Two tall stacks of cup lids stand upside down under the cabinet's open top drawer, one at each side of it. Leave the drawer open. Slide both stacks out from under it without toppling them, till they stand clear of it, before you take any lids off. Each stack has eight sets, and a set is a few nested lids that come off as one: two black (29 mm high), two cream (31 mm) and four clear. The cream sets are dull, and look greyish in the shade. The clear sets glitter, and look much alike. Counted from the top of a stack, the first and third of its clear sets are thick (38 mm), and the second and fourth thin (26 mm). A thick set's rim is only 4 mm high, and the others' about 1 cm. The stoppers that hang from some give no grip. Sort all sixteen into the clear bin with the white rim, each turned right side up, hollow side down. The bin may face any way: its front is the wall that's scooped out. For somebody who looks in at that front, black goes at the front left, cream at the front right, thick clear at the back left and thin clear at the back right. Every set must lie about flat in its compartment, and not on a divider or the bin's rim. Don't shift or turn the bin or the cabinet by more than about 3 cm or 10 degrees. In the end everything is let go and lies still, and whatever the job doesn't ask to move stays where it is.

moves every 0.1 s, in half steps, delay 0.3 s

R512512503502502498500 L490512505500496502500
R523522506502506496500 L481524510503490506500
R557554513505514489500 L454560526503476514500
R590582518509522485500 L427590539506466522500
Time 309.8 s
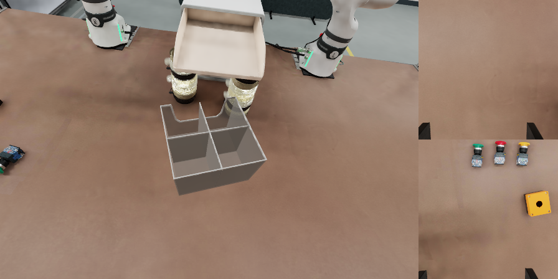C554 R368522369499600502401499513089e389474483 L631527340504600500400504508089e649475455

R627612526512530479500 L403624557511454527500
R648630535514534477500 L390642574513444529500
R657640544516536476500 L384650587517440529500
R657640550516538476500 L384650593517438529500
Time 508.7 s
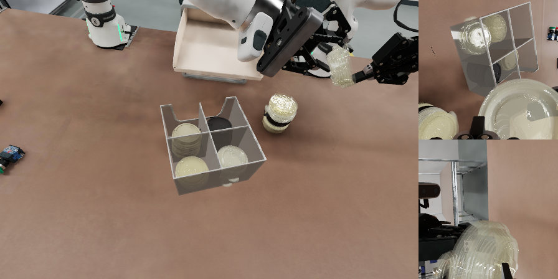C554 R577555347594534493466594503048e437518437 L590566344426567506433426504015e650475452

R496498502496500502460 L536466501
R482510496477496514490 L543472512497502492500
R463524487458494524490 L549482526496506482500
R436544476430484545490 L528530562493512463500
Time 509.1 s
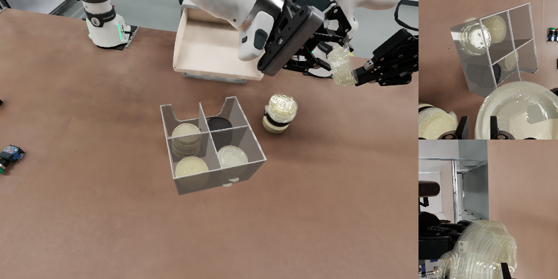C554 R578554348594534494466594503047e436518437 L591564344426567505434425504024e651475453

R412560466407478559490 L507574594489516445500
R396566461396468572490 L483616622483520429500
R388568460391460580490 L469638639481522421500
R382568463395448586490 L467644646480526417500
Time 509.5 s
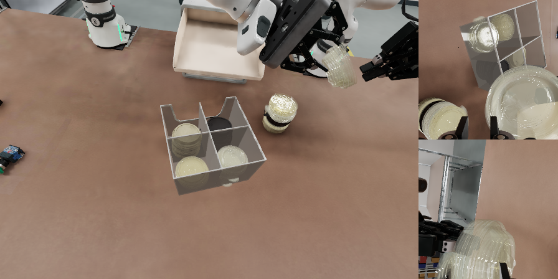C554 R572558346588547489452584474046e436515439 L595566349435576505425435509024e651474459

R382566461400442590490 L473642643480526417500
R382564461410432595490 L485618616483524429500
R382564463419426598490 L490598591489522441500
R382562463431420601490 L501560550492516461500
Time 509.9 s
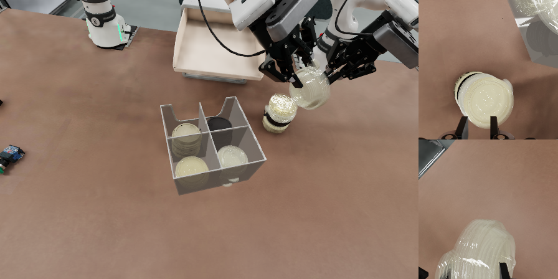C554 R557567340567570476440532427046e435509443 L588588371473596504407472523024e648474468

R384560462439416604490 L504534520496510476500
R396552465455420597490 L506516495497506488500
R411544466464426590490 L507510485497504492500
R439528469476444566490 L505508484499504494500
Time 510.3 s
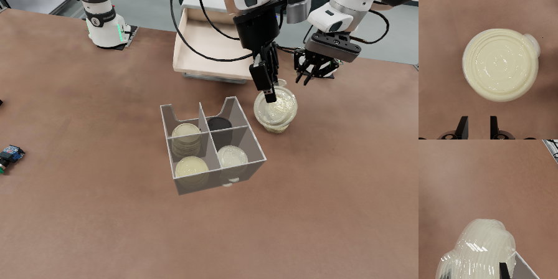C554 R540577335537586465473474407046e436507445 L586600385497600501405497531024e645474471

R463520469484460548490 L503508486
R485514473488476527490 L503508486
R496510476492486517490 L503508486
R502506480493490511490 L501506486
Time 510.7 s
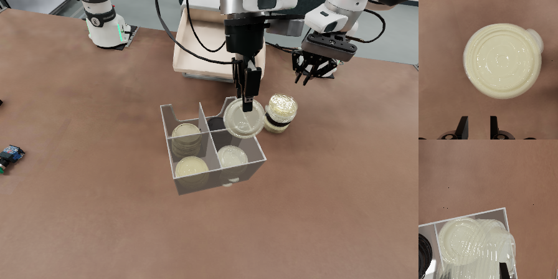C554 R528582333515591462515460410046e437508446 L586601385498600500405498531024e644474471

R502504482495494509490 L497504486
R503502484497494506490 L495500488
R503502484497496506490 L497498490
R505504486496496504490 L500498496
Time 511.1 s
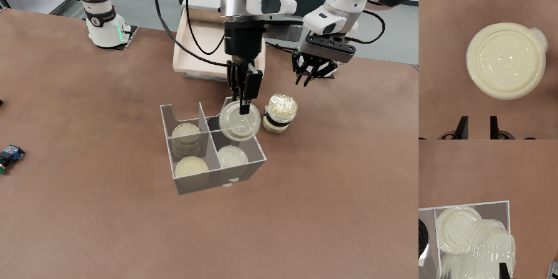C554 R527583332512591461520459411045e438509446 L587602384500600500406500533024e644474470

R505504489
R505504493 L502498504
L502496504
L502496504
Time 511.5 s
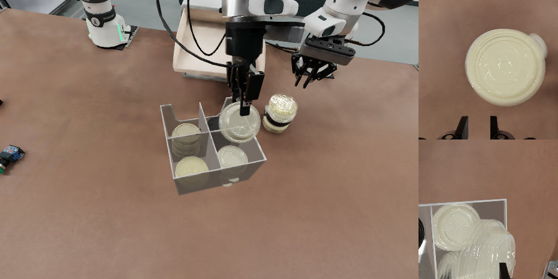C554 R527583330511591459523458412045e439510445 L586602383500600500406500533024e644474468

R498498502 L502496504
R496498504 L502496504
R496498504 L502496504
R496500504 L502496504
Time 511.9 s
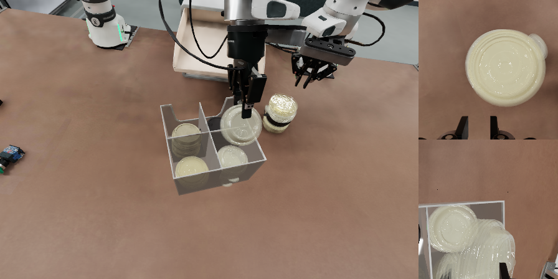C554 R528583329510591459524457413045e440512445 L586602383500600500406500533024e644474468

R496500504 L502496504
R496500504 L502496504
R496500504 L500496502
R496500504 L500496502
R496500504 L500496502
R496500504
R496500504
R498500504
R498500504
R500498504
R500500504
R502500504
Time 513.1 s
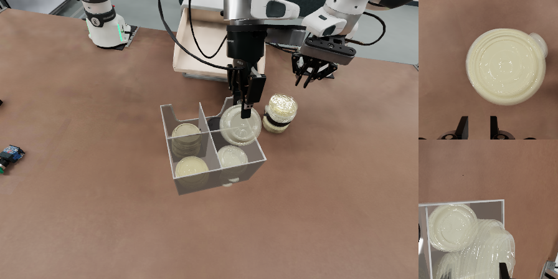C554 R527583329510591459523458413045e440511445 L586601383500600500406500533024e644474468

R502500504 L500502502
R504500502
R504500502
R506500501
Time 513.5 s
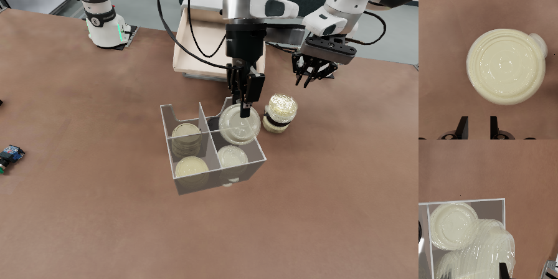C554 R527583330510591459523458412045e439511445 L586601383500600500406500533024e644474468

R504500500
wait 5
R502510498 L499508490
R504520496498500498490 L498514482
R505550493494500499490 L496532456
R507578491490500497490 L492550432
R507592489490500499490 L490566419
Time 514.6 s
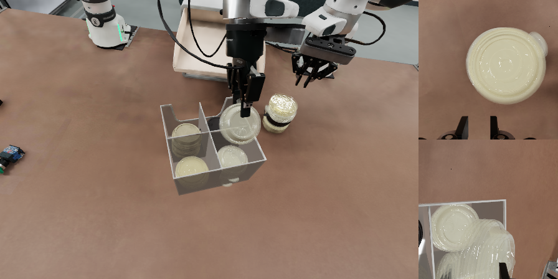C554 R527583330511591459523458412045e439511445 L587601383500600500406500533024e644474467

R507596487488502499490 L484578413
R503578486488502503490 L479578428504496504500
R501560484488504503490 L479572444504496504500
R498542482490504505490 L480560462
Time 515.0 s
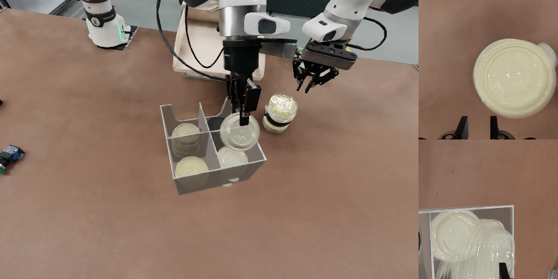C554 R529594330515589458523455414045e440512445 L588606377502600498406502534024e642475462

R498532482490504505490 L485548471
R498520482491502507490 L488532477
R498514482491502507490 L492522477
R498510482490502505490 L492516477
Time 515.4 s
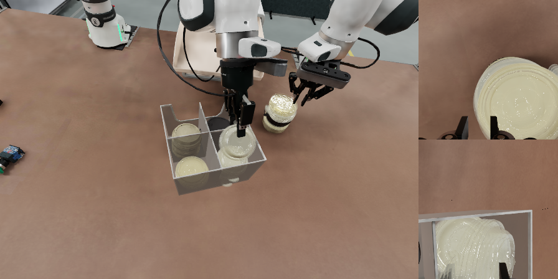C554 R529602330515589457523455414045e441515443 L586614373501600500406501534024e641476452

R498506482490502505490 L492516477
R498506482490502505490 L492516477500498502476
R497506484491504507490 L492518479502498502476
R497508484493504507514 L492518481502498502478
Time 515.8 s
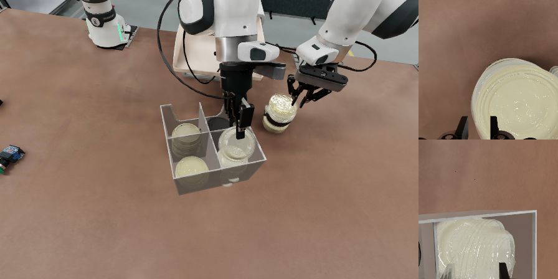C554 R529603330515589457523454414045e441516443 L586614373501600500406501534024e640477450

R501508486492502505507 L495516484502498502494
R505504489494502503507 L495512492
R507500491 L498512500
R504494502 L499510506
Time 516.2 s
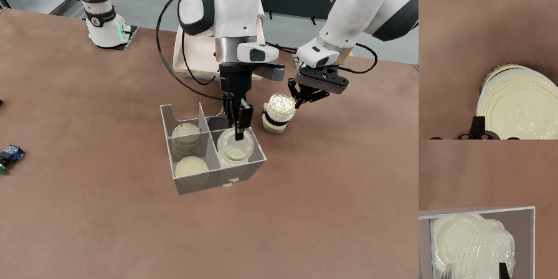C554 R528604329513588455523453415048e442516443 L586615370500600499406500533001e640477448

R500486504 L499510506
R495470511 L499502506
R492456517504500502500 L499494506
R488432521510502501500 L499480506
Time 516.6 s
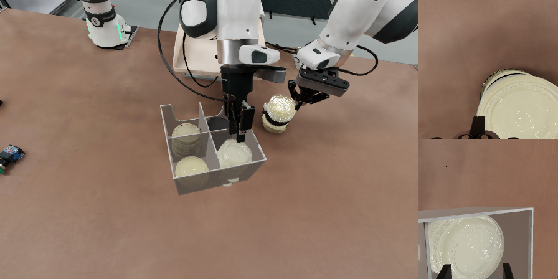C554 R529604328513587453523451416051e443517443 L585615369500600499405500532001e640477447

R486412523518504502500 L499466506
R499410528523514484500 L501434508
R515416533527526463500 L501406510
R532422541534546435513 L503382508502500504499
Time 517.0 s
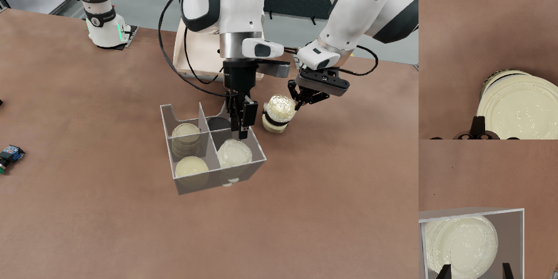C554 R529598328511588453522452415051e442515444 L585615369500600499405500532001e640477447

R541426548540562416513 L505368510501498512499
R549420556551572405512 L510370495503494530499
R550414566561576400500 L514380483504490544499
R549408570573574401500 L521382462508484564499
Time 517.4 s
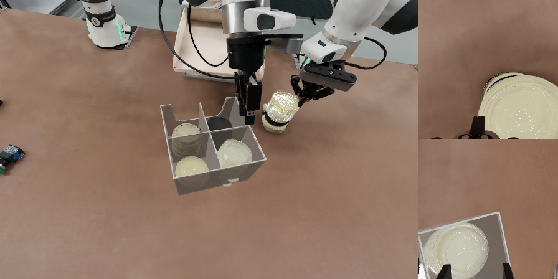C554 R534585329525588459492460409063e439511444 L584605366499600500405499531001e641476451

R549402572579572400500 L519380448513482575499
R547400570590568405500 L514376438516480583499
R546400568596564409500 L506370433516482587499
R548400566603556414500 L494378438514484581499
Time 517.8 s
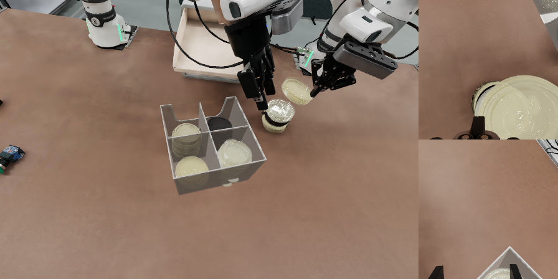C554 R545573335555578470446505416064e433506444 L587590359473596502406473522001e645475457

R552400563607552418500 L487390443513488573499
R550408560604540430500 L476420458509494555499
R550414558597530439500 L471440471506500540499
R550434546574518453500 L466458485501502528499
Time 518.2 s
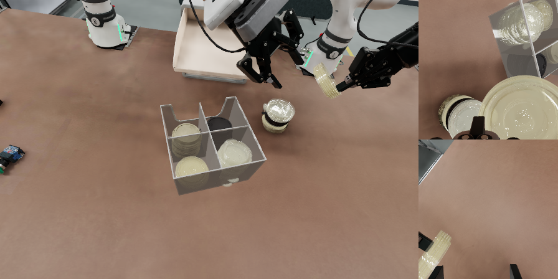C554 R553560341579558482440567456064e428503442 L592575348439579504421439506001e649475455

R555452531553510465500 L465462495498504520499
R568478518530504475500 L470464501495504516499
R579496509518500482500 L472462505495504514499
R585506502509500485500 L472460507495504514499
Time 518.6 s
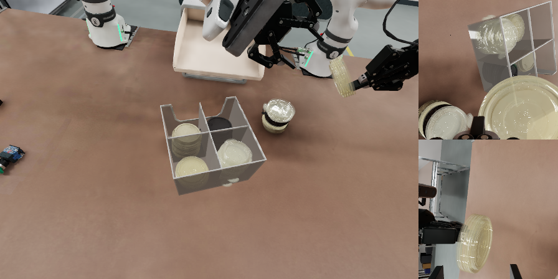C554 R559552347589544491455589496064e427504441 L592572344430572505428430502001e650476451

R586508500505500487500 L472462507495504514499
R570504496501500492500 L478468506495504513499
R554498493499500494500 L487476507497502508499
R533488491 L495486507
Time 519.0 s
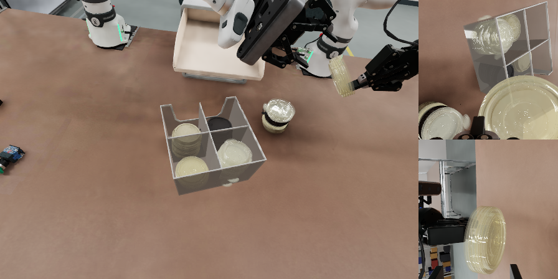C554 R569554348591540494460592503064e431510438 L590570344428569506431428503001e649476450

R520482494 L499490506
R510480495 L501494506
R506482499 L503496506
R504484502 L503500506
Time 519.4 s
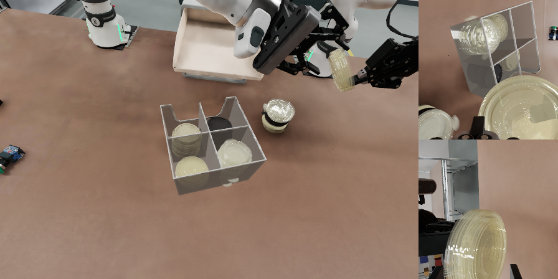C554 R575556348592539494461592503064e435516437 L588568344426567506433425505001e650476450

R506484503 L503502506
R505488506 L503504506
R505490506 L503504506
R503496506 L502504504
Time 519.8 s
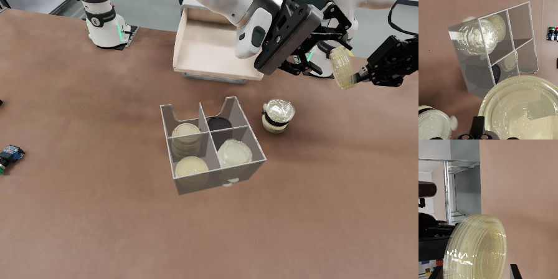C554 R575555347592538493462592503064e436517437 L588567344426567506434425505001e650476451

R500498504
hold
hold
hold
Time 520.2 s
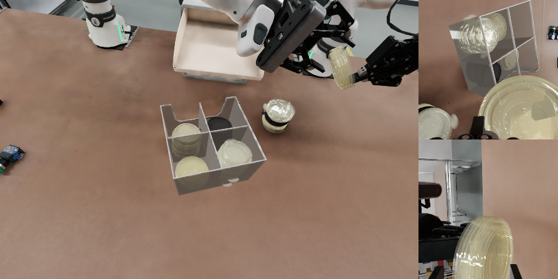C554 R576554347592538493462592502064e436517437 L588568345426567506434425505001e650476451

hold
hold
hold
hold
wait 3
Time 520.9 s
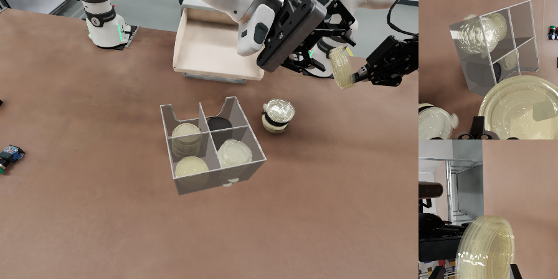C554 R576554347592538493463593503064e436517437 L588567345426567506434425505001e650475451

R500502502
R500502502500500500460
R500502502500500500460
R500502502500500500460
R498502500500500500460
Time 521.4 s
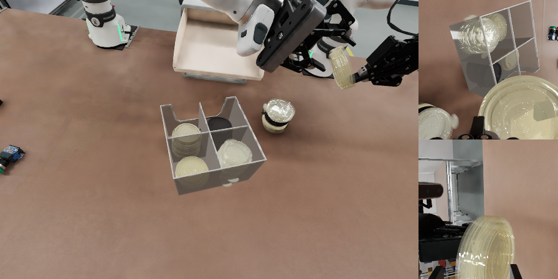C554 R576554347592538493463593503064e436517437 L588568345426567506433426505001e650475451

R498500500500500500466
R500500500500500500467
R500500500500500500467 L498500500500500500523
L498500500500500500523
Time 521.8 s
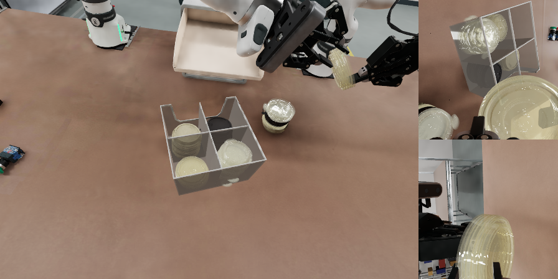C554 R576554347592538494462593503033e436517437 L589568345426567505433426505001e650475451

L500498500500500500522
L504496500500500500509
R496498498498500502490 L524480498
R494500499494500503490 L540464496
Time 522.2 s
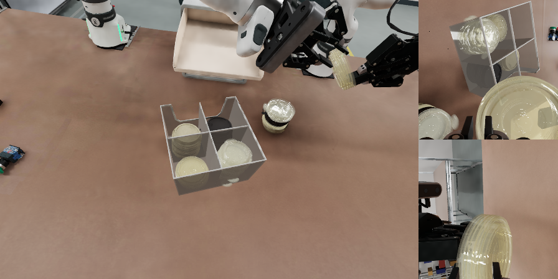C554 R576554347592538494462593503032e436517437 L588568345426567505433426505024e650475451

R469510491477494514490 L547470510499502492500
R446520483458490524490 L549480526497506484500
R403534471432478544490 L530532562493512463500
R368542462413470560490 L513580593491516447500
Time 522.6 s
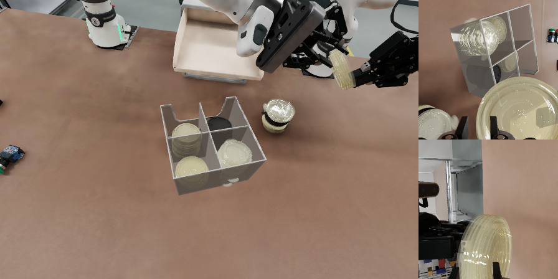C554 R576555347592538493461592500032e435516437 L591565344425566504434425505024e650475453

R340546459402458573490 L491624621486518431500
R326548460401450579490 L479648639483522421500
R320550464405438585490 L477656647482524417500
R318552467412432590490 L481654646482526415500
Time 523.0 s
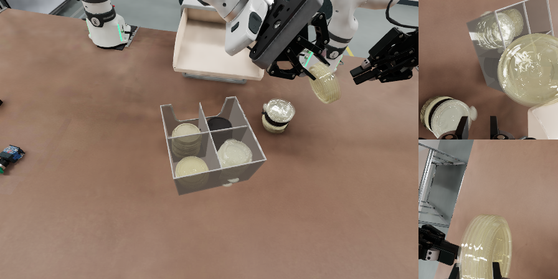C554 R562562341582556486444572459032e432512438 L592572352440580505421440512024e649474460

R320552464420424594490 L491634623485524425500
R324548464428420595490 L495614601488522435500
R330546463440414594490 L504576562492516455500
R334544461449410595490 L507550531495512470500
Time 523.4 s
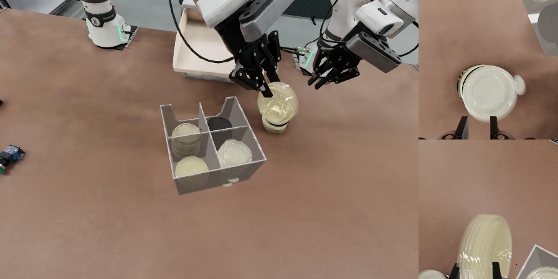C554 R536572333556579477446514417032e427504441 L586597375479598503406479525024e645474467

R352536463462418586490 L508530503496508482500
R370528468471428577490 L509520489499506490500
R410512478483450556490 L507514485499504492500
R443502487489466537490 L507512485499504494500
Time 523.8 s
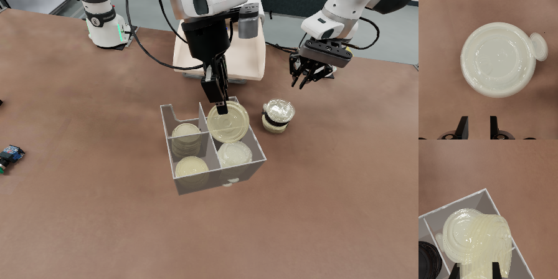C554 R511581327526592471494471404032e425502442 L585605386497600500405497531024e643474469

R469492493494482521490 L507510485499504494500
R485488493495492513490 L505510486499504494500
R489486495495498509490 L503510488501504494500
R491486495495500507490 L499508490
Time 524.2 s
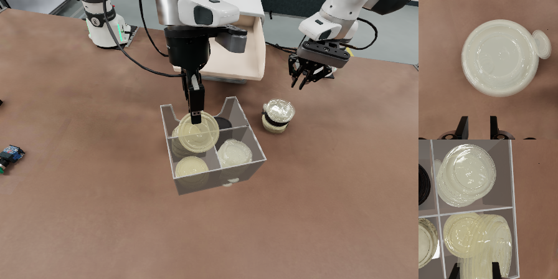C554 R500584324512594469522467408032e424502442 L586606386498600500405498532024e642474468

R491486495496500504490 L495502492
R491486493 L495498494
R493486495 L498496498
R496486496 L500496502
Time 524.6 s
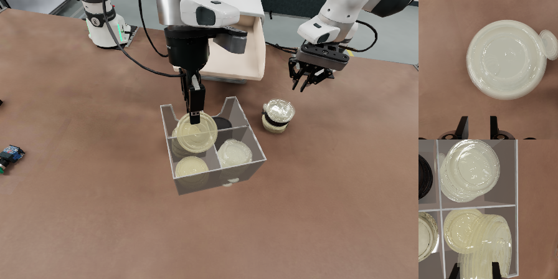C554 R500585324510594468524467409032e425501442 L586608384500600500406500533024e642474466

R500488498 L502496504
R500492500 L505496506
L504496504
L504496504
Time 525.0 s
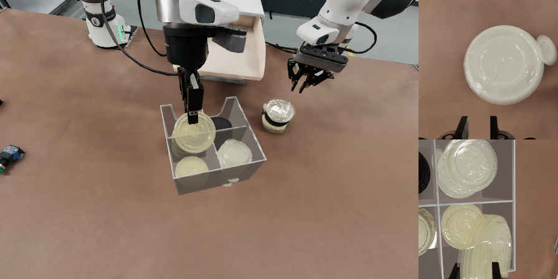C554 R499583324509594467524466409032e425501442 L586607383500600500406500533024e641474465

L504496502
L502496502
L502496502
L502496500
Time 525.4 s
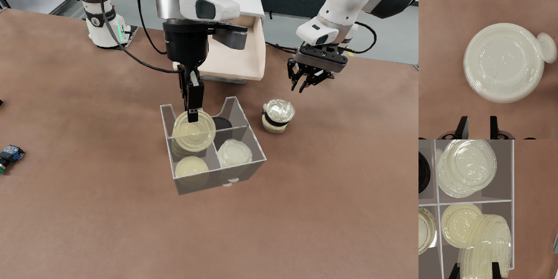C554 R499582324509594467525466409032e425501443 L586608384500600501406500533024e641474465

L502496500
L502496500
L502498502
L502498502
L502498502
L502498502
L502498502
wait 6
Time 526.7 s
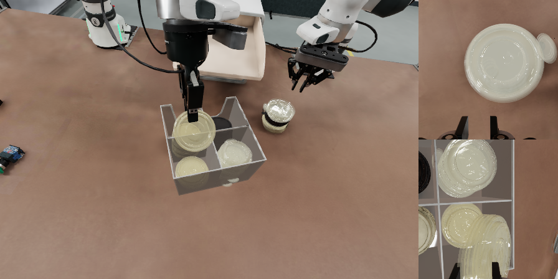C554 R499583324509594467525466409031e425501443 L586607384501600501406500533024e642474465

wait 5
R504510498 L499506490
R504520496 L498512480
R505550491 L494528454
R507574485 L489544429
R508596481 L484560415
R508608479 L476572412507498505500
R506596481 L473576428509498507500
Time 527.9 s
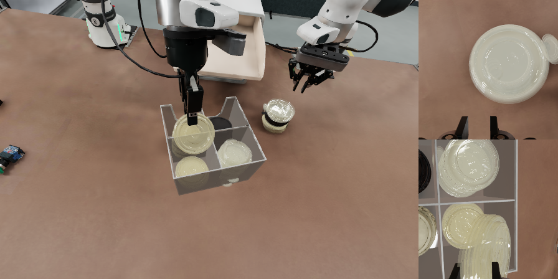C554 R499587323509594468525467409031e426503441 L588607381503600497406503534024e641475463

R506580483 L473576446509498507500
R507556485 L477566464507498507500
R507538487 L480556476505498506500
R507524489 L484540479504498504500
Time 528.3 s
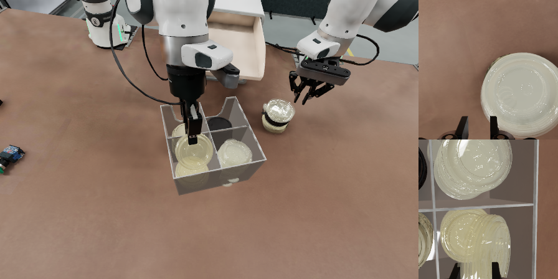C554 R499604321509595469525467409031e428509437 L587614373502600498406503533024e640476452

R505518489 L486528481
R505510491 L486520481
R503504494 L486518481
R503500494 L488520483
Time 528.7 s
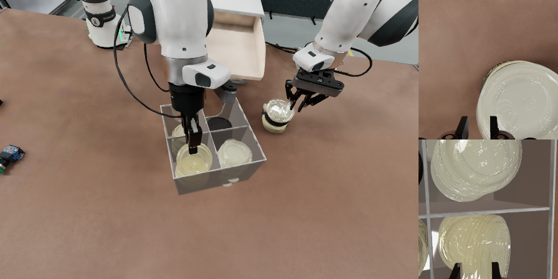C554 R500610320509595469525467409031e429513435 L586619372502600499406502533024e640478446

R502498496 L489522485
R502498496496502500514 L491520491504500504476
R502500496496502500507 L494516497502500504476
R502500498498502500507 L496510500502500502478
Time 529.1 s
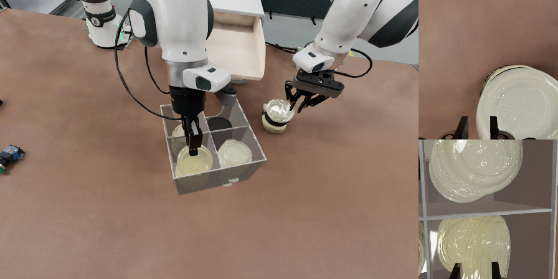C554 R500610320509595469525467409031e429514435 L586619370501600499406502533024e640478444

L501512506502502500494
R500494504 L501510508
R501488506 L501508508
R499466512 L501508508
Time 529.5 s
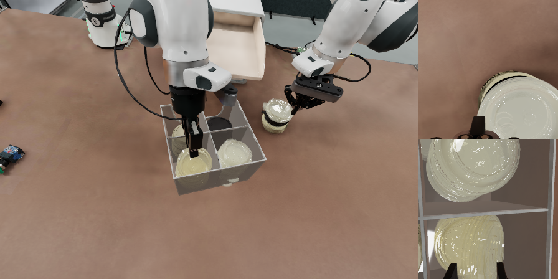C554 R500610319509594467525466409038e429514435 L585620369500600499405500532002e640479442

R495446516 L501506508
R496412522502502498500 L501500508
R495386529502504498500 L501492508
R512384539508518481500 L501478508
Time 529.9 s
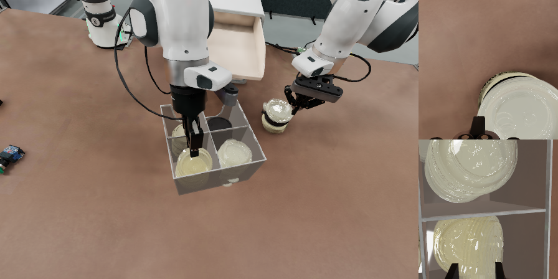C554 R501608319509594467525465410038e429512435 L585620368500600499405501532001e640479442

R528394548511532467500 L501462508
R560408561525554441500 L501432508
R583420573535570422500 L501402510
R600420577548580409538 L503376508501500506499
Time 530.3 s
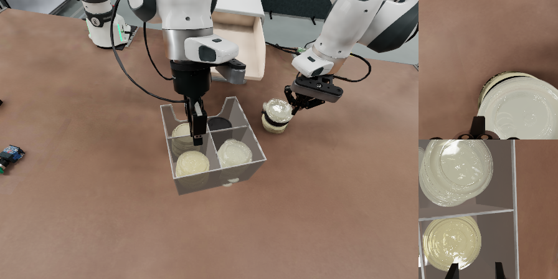C554 R504592319514592464515462409038e427507438 L585620368500600499405501532001e640479442

R606418581555584405538 L507360507501498512499
R608414580567584403538 L513358493501492528499
R608412580576582405525 L522364480502488542499
R608410578586574410512 L528362457506482560499
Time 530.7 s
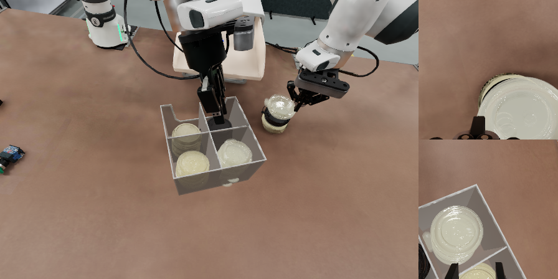C554 R521579326541586471467484407051e425503441 L583610366498600501405498532001e641477447

R607410576594568411500 L531358443511480573499
R607410572603560416500 L526352433514480583499
R611408568609554418500 L517346428514480587499
R606418557602542428500 L504356435513484579499
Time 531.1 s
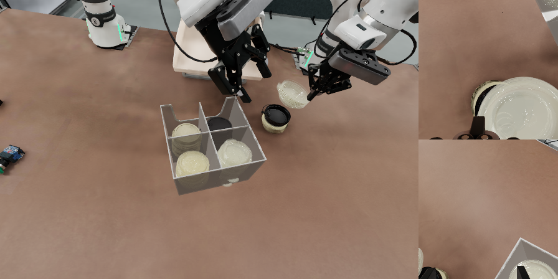C554 R539566336571568480439543433076e423501441 L586593359473596503406473522001e644475455

R602430543593530437500 L493368442513486571499
R593458526566518454500 L480400460509494553499
R585480512547510468500 L473428470504498540499
R585500502528506479500 L470452485501502528499
